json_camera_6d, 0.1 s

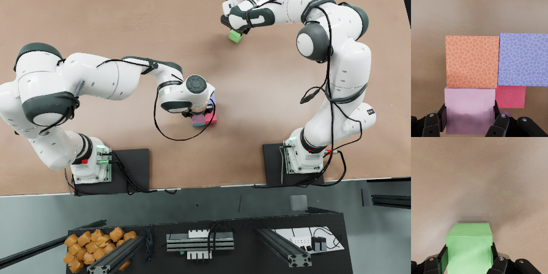R 166 -560 1317, -1 19 98, -84 -54 9, 58. L -37 -103 1176, -1 20 98, 99 -16 4, 59. Camera 1242, 0 -20 -98
{"right": {"position": [0.166, -0.560, 1.317], "rotation": [-0.545, 0.823, -0.160, -0.838, -0.537, 0.093], "gripper": 0.058}, "left": {"position": [-0.037, -0.103, 1.176], "rotation": [-0.168, -0.966, 0.198, 0.986, -0.163, 0.041], "gripper": 0.059}}

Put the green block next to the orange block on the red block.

{"right": {"position": [0.160, -0.525, 1.274], "rotation": [-0.560, 0.812, -0.163, -0.828, -0.549, 0.110], "gripper": 0.018}, "left": {"position": [-0.038, -0.102, 1.174], "rotation": [-0.168, -0.967, 0.189, 0.986, -0.163, 0.040], "gripper": 0.089}}
